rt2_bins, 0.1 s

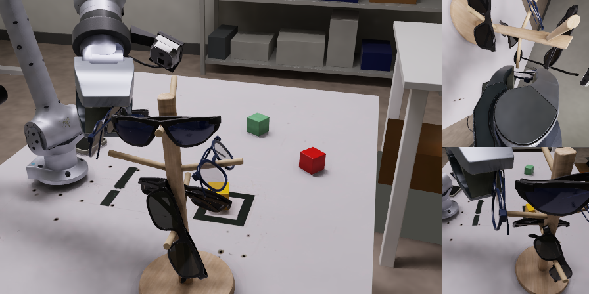R 231 -234 269, 32 -75 -58, 33 -49 81, 52. Camera 547 -857 594, -20 86 -48, 97 23 0

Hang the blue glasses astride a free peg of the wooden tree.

0 134 129 119 128 128 128 154
